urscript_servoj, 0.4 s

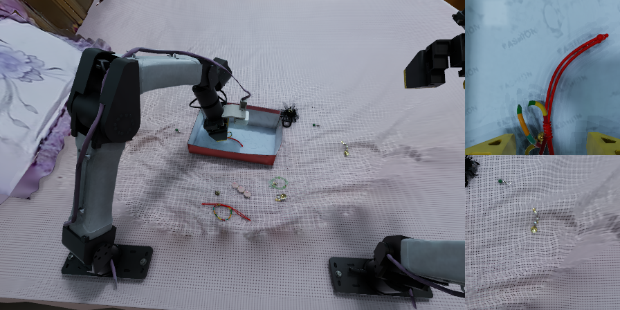R joints -13 76 98 -82 -6 -12, 275 -356 314, 50 -1 -86, 0 -100 1, 94. L joints -27 130 104 -58 14 62, 394 63 33, -1 -27 -96, -100 0 1, 41. Camera -69 -5 548, 59 6 -81, 6 -100 -3
servoj([-0.2317, 1.3301, 1.7169, -1.4393, -0.1071, -0.2038]) # right
rq_move(0) # right
servoj([-0.4725, 2.2698, 1.8220, -1.0076, 0.2469, 1.0831]) # left
rq_move(144) # left

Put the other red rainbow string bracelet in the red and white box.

servoj([-0.5068, 2.2243, 2.0619, -1.3245, 0.1877, 1.0887]) # left
rq_move(132) # left
